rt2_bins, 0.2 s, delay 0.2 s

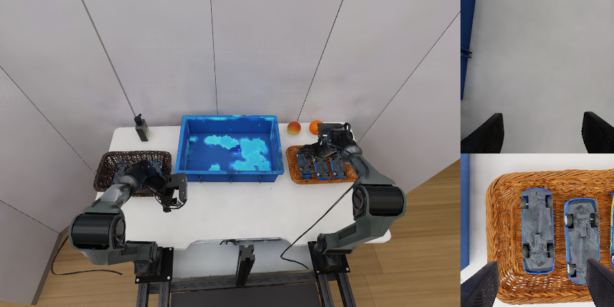R 343 -322 177, 35 -1 -94, -1 -100 0, 70. L 205 211 137, 3 -36 -93, -100 -8 0, 61. Camera -192 35 1018, 55 -2 -84, -4 -100 0

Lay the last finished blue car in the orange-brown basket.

0 128 128 128 128 128 128 74 128 128 128 128 128 128 95
